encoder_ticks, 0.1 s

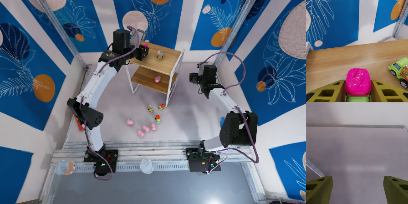R joints 0 85 61 -6 0 0, 456 -306 212, 86 1 -51, 1 -100 0, 57. L joints -27 112 126 -35 8 2, 496 30 395, 76 -54 -37, -58 -82 1, 25. Camera -110 -12 850, 50 0 -87, -2 -100 -1
2052,3019,2738,1984,2051,2052,57,1745,3320,3486,1644,2142,2075,25

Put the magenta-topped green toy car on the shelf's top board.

2052,3019,2738,1984,2051,2052,57,1736,3402,3603,1596,2136,2071,5
